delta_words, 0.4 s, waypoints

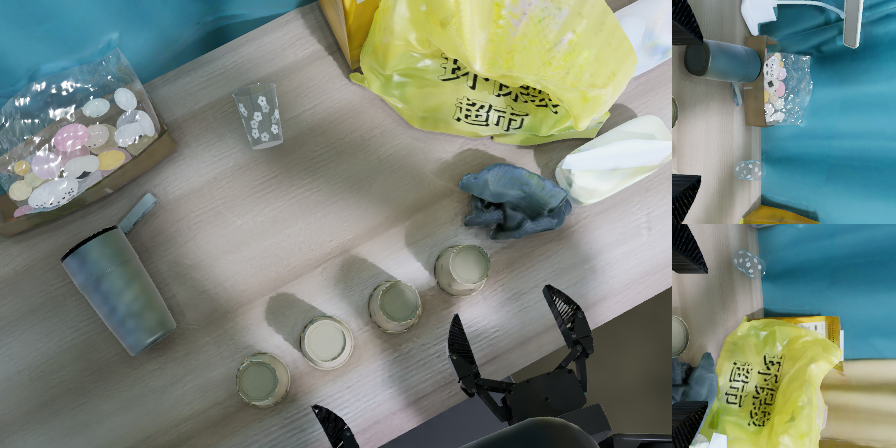R 187 932 74, -30 24 92, 95 1 31, 105. L -79 921 -69, -45 25 86, 89 0 46, 105. Camera 1099, 0 99 17, 100 0 0

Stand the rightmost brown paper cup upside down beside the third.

done
